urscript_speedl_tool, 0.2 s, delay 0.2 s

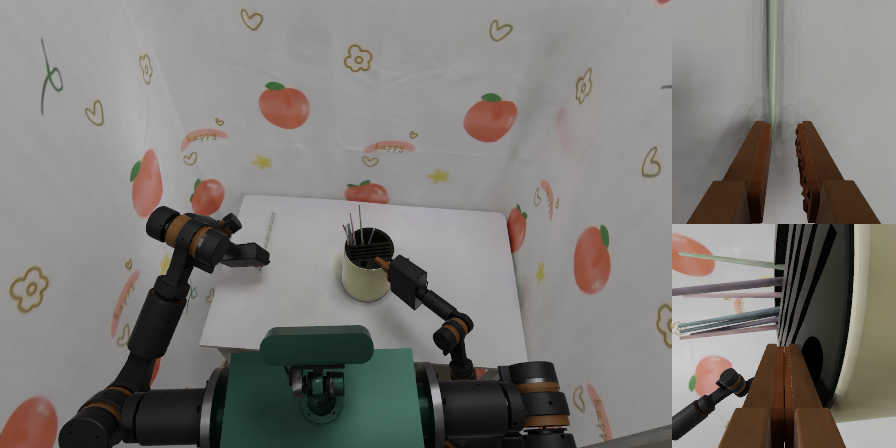R 106 1001 568, -67 16 72, 11 99 -12, 0. L -275 1174 657, 27 93 23, 96 -26 -9, 11. Camera 1207, -1 82 57, 100 2 0

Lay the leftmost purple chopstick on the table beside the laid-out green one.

speedl(in_tool([0.000, 0.000, 0.001, 0.00, 0.00, 0.00]), a=5) # right
rq_move(255) # right
speedl(in_tool([-0.021, 0.051, -0.005, -0.18, -0.08, -0.33]), a=5) # left
rq_move(217) # left
